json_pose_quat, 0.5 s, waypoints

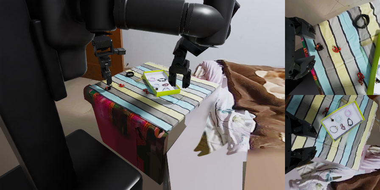R 440 -257 117, 32 12 -94, 34 -94 0, 34. L 296 158 52, 0 0 -100, -42 -91 0, 63. Camera -368 -674 622, 65 54 -54, 64 -77 0
{"right": {"position": [0.440, -0.257, 0.117], "rotation": [0.031, -0.970, -0.171, -0.169], "gripper": 0.034}, "left": {"position": [0.296, 0.158, 0.052], "rotation": [0.001, -0.977, 0.214, -0.001], "gripper": 0.063}}

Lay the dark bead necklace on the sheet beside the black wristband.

{"right": {"gripper": 0.035}, "left": {"position": [0.299, 0.160, 0.010]}}
